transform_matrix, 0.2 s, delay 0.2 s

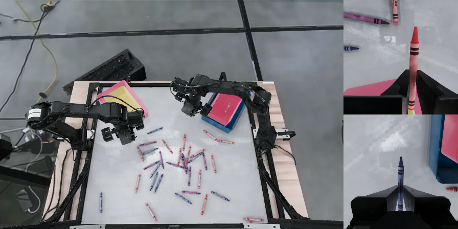R 178 -99 81, 2 3 -100, -56 -83 -3, 7. L 33 229 102, 0 0 -100, -37 93 0, 7. Camera -296 10 1036, 42 0 -91, -1 -100 0
right matrix: 0.827 -0.562 0.017 0.178 -0.562 -0.827 0.026 -0.099 0.000 -0.031 -1.000 0.081; gripper: 0.007
left matrix: -0.927 -0.374 -0.001 0.033 -0.374 0.927 0.001 0.229 0.001 0.001 -1.000 0.102; gripper: 0.007

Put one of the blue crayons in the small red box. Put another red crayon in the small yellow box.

right matrix: 0.845 -0.535 0.010 0.196 -0.535 -0.845 0.004 -0.213 0.006 -0.008 -1.000 0.103; gripper: 0.000
left matrix: -0.842 -0.539 0.002 0.147 -0.539 0.842 -0.001 0.260 -0.001 -0.002 -1.000 0.113; gripper: 0.000
